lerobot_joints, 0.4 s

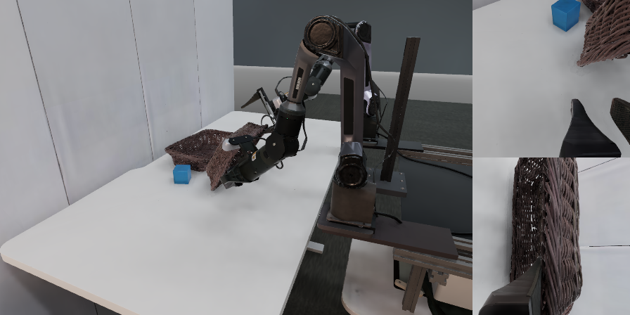R joints 51 101 -46 42 -31 -106, 346 5 193, 78 45 -44, 50 -2 87, 99. L joints 3 98 -16 29 -38 -2, 308 258 88, 69 -25 -68, -41 -91 -8, 36. Camera -13 976 505, 36 -84 -40, -92 -39 -1
{"right_j1.pos": 51.2, "right_j2.pos": 101.3, "right_j3.pos": -46.2, "right_j4.pos": 42.1, "right_j5.pos": -31.5, "right_j6.pos": -105.9, "right_grip.pos": 100, "left_j1.pos": 2.9, "left_j2.pos": 98.3, "left_j3.pos": -15.5, "left_j4.pos": 29.3, "left_j5.pos": -37.5, "left_j6.pos": -1.5, "left_grip.pos": 36}

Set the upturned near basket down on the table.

{"right_j1.pos": 55.8, "right_j2.pos": 103.1, "right_j3.pos": -40.7, "right_j4.pos": 41.8, "right_j5.pos": -37.0, "right_j6.pos": -101.0, "right_grip.pos": 100, "left_j1.pos": 15.5, "left_j2.pos": 96.5, "left_j3.pos": -19.1, "left_j4.pos": 49.9, "left_j5.pos": -37.3, "left_j6.pos": -10.7, "left_grip.pos": 36}
